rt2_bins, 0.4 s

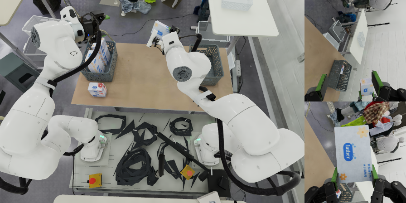R 443 -80 458, 93 13 -33, 35 -36 86, 55. L 446 228 499, 74 -50 -46, 29 -38 88, 81. Camera -221 -24 1069, 42 2 -91, 4 -100 0

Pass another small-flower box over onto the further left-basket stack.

0 101 187 190 84 94 172 208 98 104 166 91 106 167 1
